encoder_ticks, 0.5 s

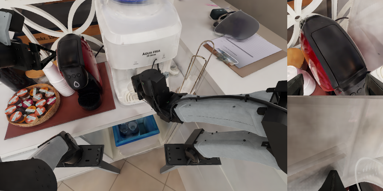R joints 47 68 21 27 19 95, 279 -6 154, 84 44 -32, -28 -17 -95, 0. L joints 37 54 68 -61 44 36, 246 269 316, 81 -26 -52, -30 -95 2, 72. Camera -89 -38 571, 55 -1 -83, -1 -100 0
2585,2827,2292,2358,2259,3133,0,2471,2664,2820,1354,2553,2455,72

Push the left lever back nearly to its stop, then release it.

2584,2825,2299,2371,2257,3132,0,2476,2862,2942,1375,2595,2532,72
